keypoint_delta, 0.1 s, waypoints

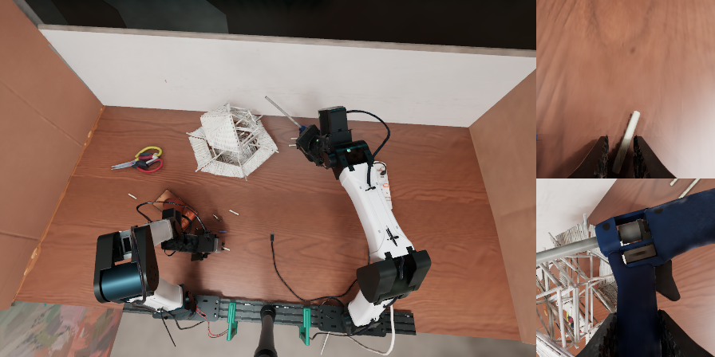R 101 651 403, -36 74 57, 64 64 -42, 23. L -161 901 138, 77 64 -2, -2 -1 -100, 13. Camera 914, 0 92 40, 100 0 0

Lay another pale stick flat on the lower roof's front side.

R499500499517514492487485512 L499497501498502515498502489
